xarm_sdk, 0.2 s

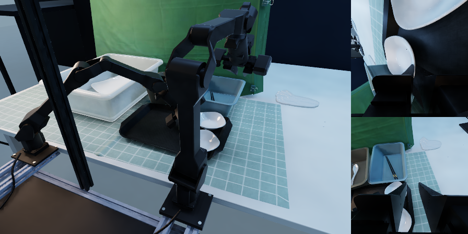R 381 -362 257, 62 -10 -78, -17 -99 -1, 26. L 360 -211 35, 32 -57 -76, -36 66 -65, 1. Camera -384 -429 533, 78 33 -53, 38 -92 -1
right.set_servo_cartesian([381.0, -361.8, 256.9, -179.0, -39.1, -10.4])
right.set_gripper_position(256)
left.set_servo_cartesian([360.3, -210.6, 35.1, -139.2, 0.4, -150.9])
left.set_gripper_position(13)

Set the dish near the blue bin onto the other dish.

right.set_servo_cartesian([380.8, -362.0, 256.8, -179.0, -39.1, -10.4])
left.set_servo_cartesian([360.2, -210.1, 34.4, -139.1, 0.0, -150.8])
left.set_gripper_position(0)
